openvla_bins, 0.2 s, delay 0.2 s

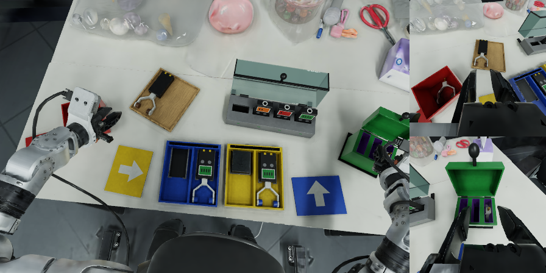R 426 37 614, 38 -49 78, 89 44 -16, 48. L -213 -56 624, 36 -47 80, 91 37 -19, 23. Camera 692, 0 -35 -94

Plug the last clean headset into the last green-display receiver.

127 128 128 128 128 128 141 133 127 126 136 132 130 72
